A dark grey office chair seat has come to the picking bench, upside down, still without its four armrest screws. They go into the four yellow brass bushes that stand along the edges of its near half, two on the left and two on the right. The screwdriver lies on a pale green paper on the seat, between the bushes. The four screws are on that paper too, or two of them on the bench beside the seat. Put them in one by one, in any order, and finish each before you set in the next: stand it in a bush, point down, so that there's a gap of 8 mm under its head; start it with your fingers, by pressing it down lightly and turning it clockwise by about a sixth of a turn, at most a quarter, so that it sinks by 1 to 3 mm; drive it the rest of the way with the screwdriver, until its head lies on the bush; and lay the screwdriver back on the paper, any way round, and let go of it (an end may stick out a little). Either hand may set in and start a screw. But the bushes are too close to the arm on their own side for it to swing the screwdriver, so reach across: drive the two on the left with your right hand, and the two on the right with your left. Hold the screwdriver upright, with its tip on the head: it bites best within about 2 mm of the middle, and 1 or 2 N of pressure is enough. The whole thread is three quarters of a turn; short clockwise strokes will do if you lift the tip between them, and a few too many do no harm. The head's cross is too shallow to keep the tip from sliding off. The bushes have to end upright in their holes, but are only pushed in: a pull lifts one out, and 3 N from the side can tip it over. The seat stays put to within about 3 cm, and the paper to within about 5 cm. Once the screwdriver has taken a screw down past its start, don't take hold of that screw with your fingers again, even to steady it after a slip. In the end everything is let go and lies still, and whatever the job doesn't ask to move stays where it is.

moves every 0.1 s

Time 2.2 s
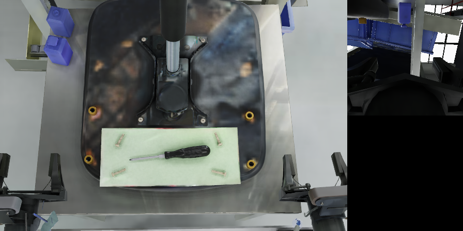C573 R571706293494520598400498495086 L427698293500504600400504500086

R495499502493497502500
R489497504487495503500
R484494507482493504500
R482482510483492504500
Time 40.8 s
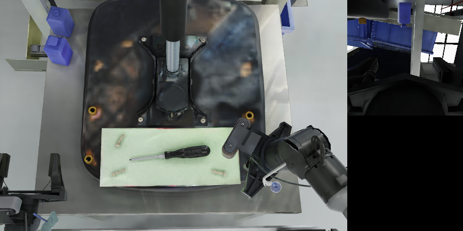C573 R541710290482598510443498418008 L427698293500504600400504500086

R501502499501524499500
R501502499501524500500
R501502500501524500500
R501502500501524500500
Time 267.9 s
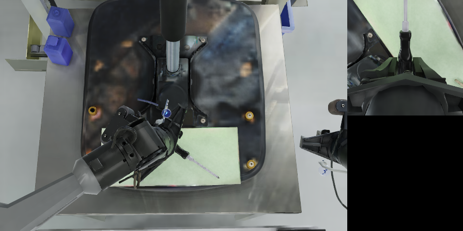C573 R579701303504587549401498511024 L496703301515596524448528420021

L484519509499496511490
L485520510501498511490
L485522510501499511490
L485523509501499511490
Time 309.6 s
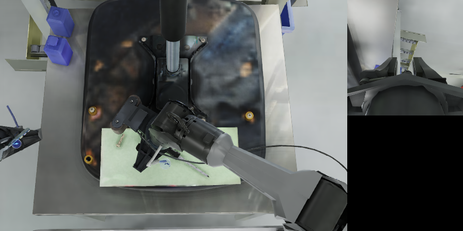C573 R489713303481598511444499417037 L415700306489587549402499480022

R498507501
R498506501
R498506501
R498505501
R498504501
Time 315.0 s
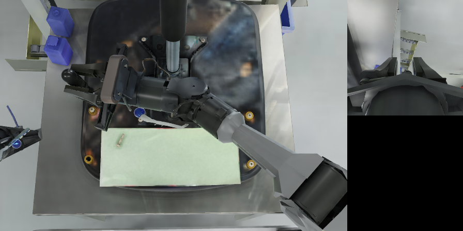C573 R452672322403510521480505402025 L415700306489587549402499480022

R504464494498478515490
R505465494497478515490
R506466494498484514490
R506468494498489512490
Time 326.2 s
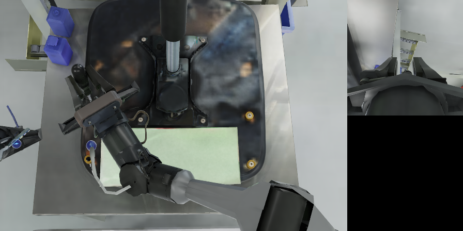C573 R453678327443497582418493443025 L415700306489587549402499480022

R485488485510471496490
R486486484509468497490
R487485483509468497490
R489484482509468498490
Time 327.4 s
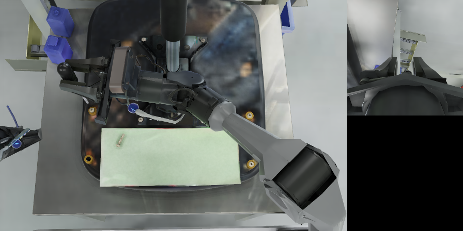C573 R449670323401492508493496400025 L415700306489587549402499480022

R498499486501478499490
R499501490501488499490
R500502493501495499490
R499502497
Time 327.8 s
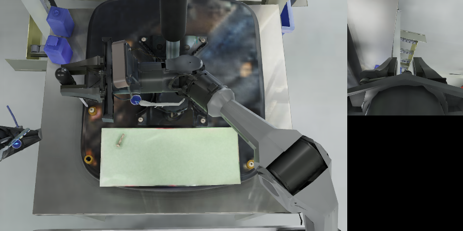C573 R449670321401492493507496400025 L415700306489587549402499480022

hold
hold
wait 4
R500506500501500500490
R500512500502501500490
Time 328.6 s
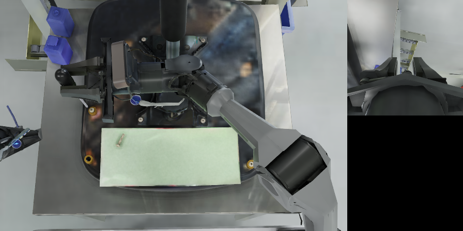C573 R449670320401493492508496400025 L415700306489587549402499480022

R501517500503501500490
R501521500504501500490
R500519500
R500515500
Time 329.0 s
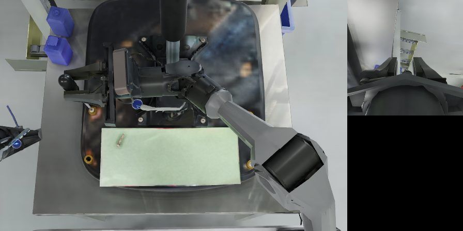C573 R449676320400494493507500400025 L415700306489587549402499480022

R500517500500501498490
R500521501500501497490
R500523501499505496490
R500523502498509495490
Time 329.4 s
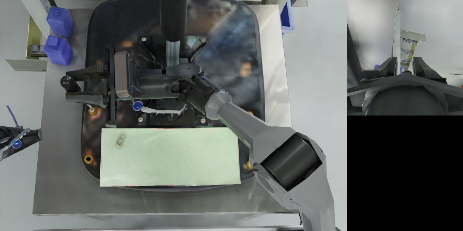C573 R449678321400493495505502400025 L415700306489587549402499480022

R499524503498512494490
R499528505498514493490
R499528505498519493490
R500528506497523492490
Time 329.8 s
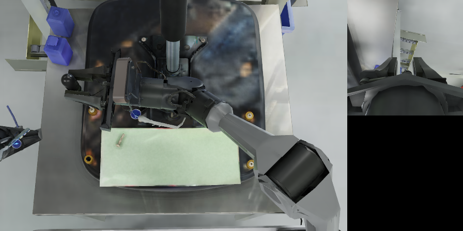C573 R449678322401493511489501401025 L415700306489587549402499480022

R501529506497526492490
R502530505497526491490
R502531503497526491490
R502531501497525491490
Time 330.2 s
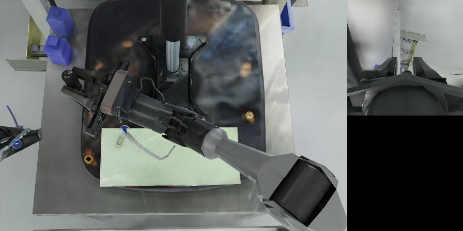C573 R450678324409494540460498409025 L415700306489587549402499480022

R501531499497524491490
R501531497498522491490
R500530496498522490490
R499529494499521490490
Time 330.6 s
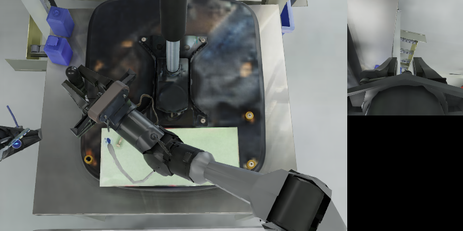C573 R451678326425495566434494425025 L415700306489587549402499480022

R497529493500521490490
R495527493501520490490
R494510492505513492490
R494492491509505494490
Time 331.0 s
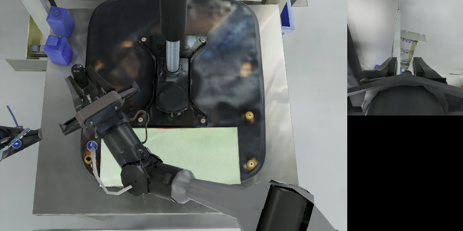C573 R454678327445497583417492445025 L415700306489587549402499480022

R490491489510490494490
R487491488510479495490
R485490486509471495490
R486488485509468496490
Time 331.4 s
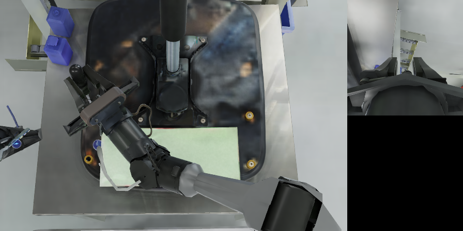C573 R452678327433496574427493433025 L415700306489587549402499480022

R488487484509468496490
R489486482509468497490
R491484481509468498490
R492483481508468499490
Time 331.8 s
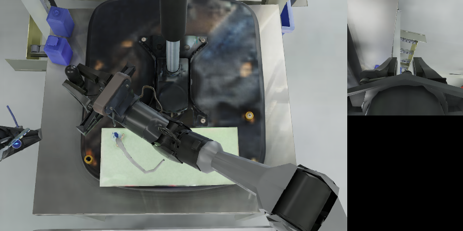C573 R451678326414498551449493414025 L415700306489587549402499480022

R494482481508468500490
R494480481507468502490
R494482480506468502490
R494488480504468501490
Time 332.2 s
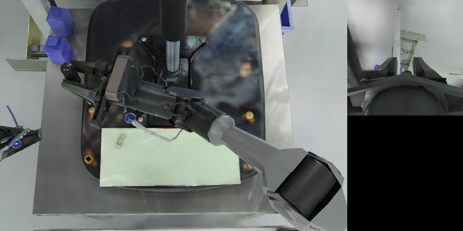C573 R450673325403494523477495403025 L415700306489587549402499480022

R496492481503469500490
R498494483502470500490
R499497486502479499490
R500500490501488499490
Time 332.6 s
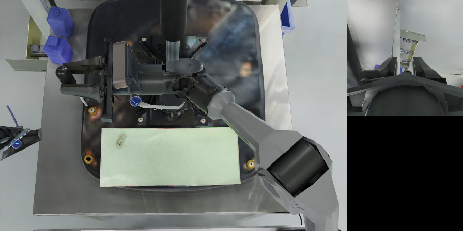C573 R449671321400493496505495400025 L415700306489587549402499480022

R500501494501495499490
R500500497
hold
hold
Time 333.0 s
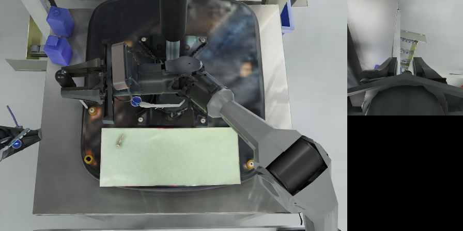C573 R449671320400493493508496400025 L415700306489587549402499480022

hold
R505498502502501500490
R509496502
R512496502503501499490
R511495500503501499490
R507498497503500499490
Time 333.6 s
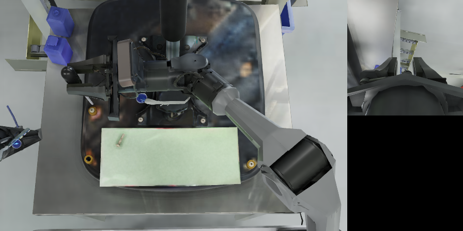C573 R452670322400494494507497400025 L415700306489587549402499480022

R504502496
R503506496
R503507496502500500490
R503505497
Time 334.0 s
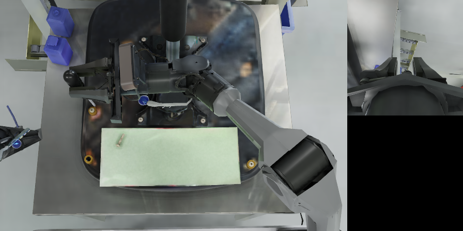C573 R452673321400495493508499400025 L415700306489587549402499480022

R503501498
R502498499
R502497500
R502497500
R502497500
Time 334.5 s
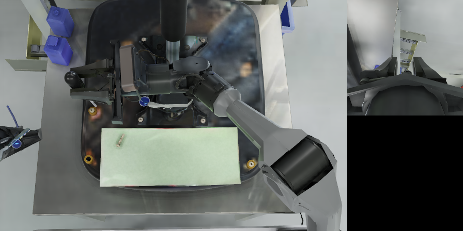C573 R453673321400495493507499400025 L415700306489587549402499480022

R502497499
R501497499
R500498499
hold
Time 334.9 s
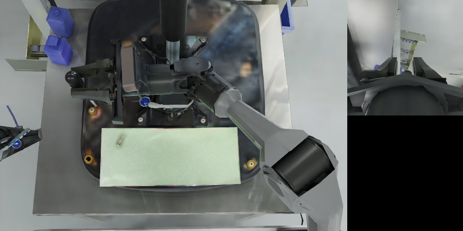C573 R453673321400495493507500400025 L415700306489587549402499480022

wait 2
R497500499
R494500499499499500490
R492500499498498500490
R490500499497498500490
R488503500496497499490
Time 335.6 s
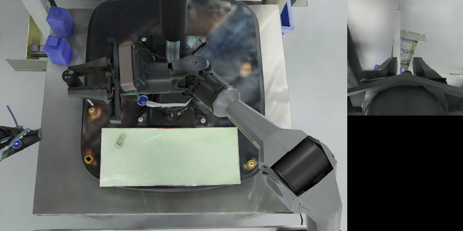C573 R452671320401493492508499400025 L415700306489587549402499480022

R488506500496497498490
R490507500497498498490
R493507499
R495506500
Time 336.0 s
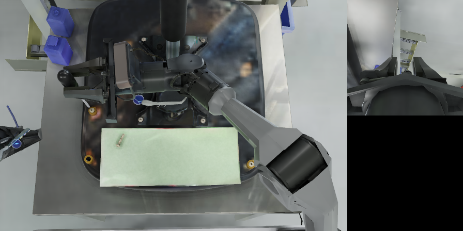C573 R450671320401493491510497400025 L415700306489587549402499480022

R496506500
R496506501
R496506501
R497505501
R498504500
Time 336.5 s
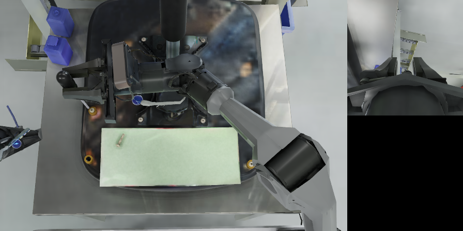C573 R449672320401494490510496401025 L415700306489587549402499480022

R499502501
hold
hold
hold
hold
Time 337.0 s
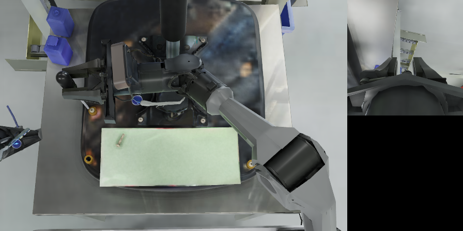C573 R449672320401495490510496401025 L415700306489587549402499480022

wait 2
R500503500501500500490
R500507500502500500490
R500510499503500500490
R500512498504500500490
R500513498
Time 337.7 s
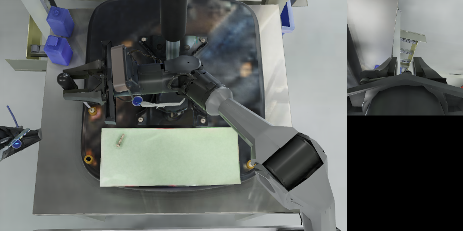C573 R449675320401496490510499400025 L415700306489587549402499480022

R500511498
R500516499500500499490
R500521499500500497490
R500521500499504497490
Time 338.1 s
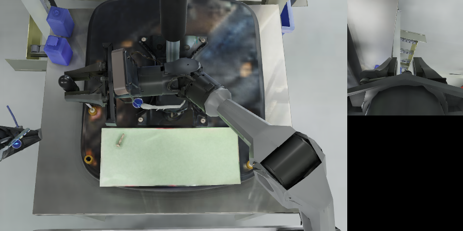C573 R449678321400496491509501400025 L415700306489587549402499480023

R499523501499508496490
R500523503498512495490
R499526504499514494490
R500526505498518494490
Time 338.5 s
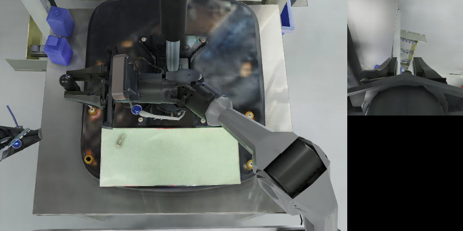C573 R449678322400496504496501400025 L415700306489587549402499480023

R501526505498522494490
R502527505497525493490
R503528505497526493490
R503529504497525492490
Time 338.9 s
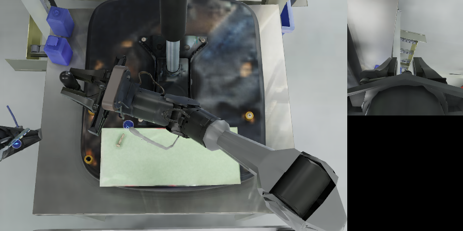C573 R449678324405496532468498405025 L415700306489587549402499480023

R503530502497524492490
R503530499498523492490
R502530497498522492490
R501529496499522492490
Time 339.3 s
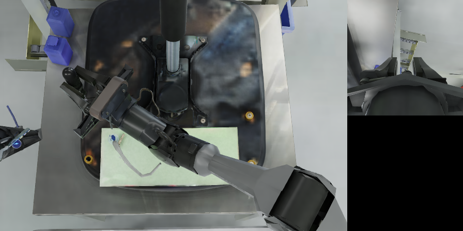C573 R450678325418497558442496418025 L415700306489587549402499480023

R500529495499521492490
R499527495499521492490
R497526494500521492490
R496509493505514494490
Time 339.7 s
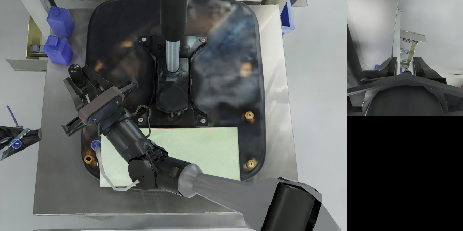C573 R452679327439498579421492439025 L415700306489587549402499480023

R496491492509506496490
R492491490510491495490
R489491489510480495490
R487490487509472496490
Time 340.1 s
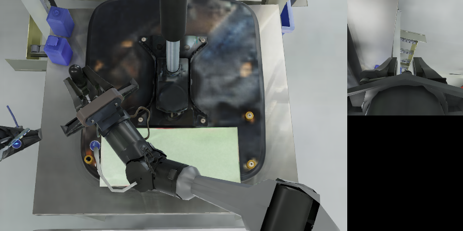C573 R452678327436498577424493436025 L415700306489587549402499480023

R488489486509469497490
R489489484509468498490
R490487483509468498490
R492487482508468499490
